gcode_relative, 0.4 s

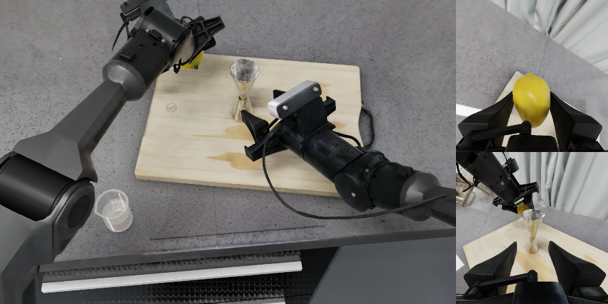R 361 -65 90, 81 49 -31, 52 -85 0, 61. L 501 58 88, 64 -10 -76, 25 -91 33, 59. Camera -103 31 711, 53 -5 -85, -8 -100 0

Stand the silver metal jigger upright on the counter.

T1 G91 G1 X15.0 Y9.0 Z-4.2 A0.0 B0.0 C0.0 S60.3
T2 G91 G1 X0.0 Y0.0 Z0.0 A0.0 B0.0 C0.0 S47.5
